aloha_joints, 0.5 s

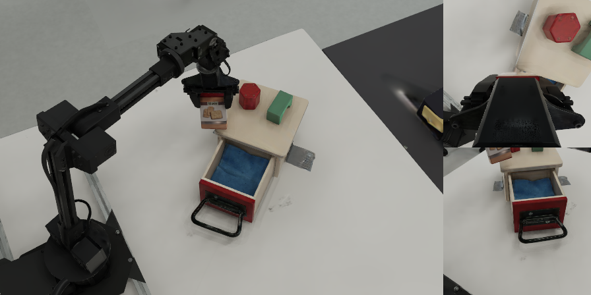R joints 24 10 -6 -3 83 -37, 324 133 194, 5 -3 -100, 87 -48 6, 49. Camera 98 -405 977, 21 48 -85, 91 -42 -1
[0.420, 0.172, -0.099, -0.044, 1.444, -0.647, 0.88]

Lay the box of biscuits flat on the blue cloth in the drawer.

[0.295, 0.209, -0.117, -0.136, 1.531, -0.551, 0.12]
